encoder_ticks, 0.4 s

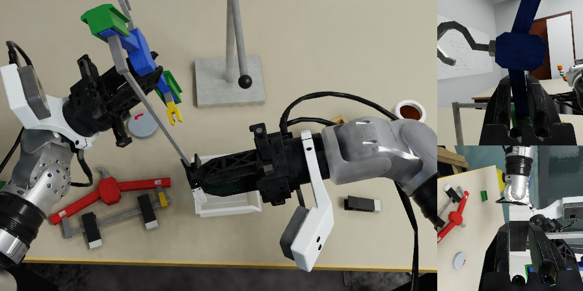R joints -74 -57 67 14 11 -63 25, 255 14 230, -12 96 -25, 11 26 96, 17. L joints -56 47 -53 27 -96 -29 -59, 359 70 294, 25 -79 56, -94 -33 -6, 15. Camera 68 -2 670, 46 0 -89, 0 -100 0
1211,1400,2808,2210,2168,1336,2328,17,1410,2587,1444,2350,951,1720,1374,15

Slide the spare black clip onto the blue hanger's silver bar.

1223,1406,2803,2219,2141,1327,2313,0,1409,2586,1440,2356,953,1727,1364,0
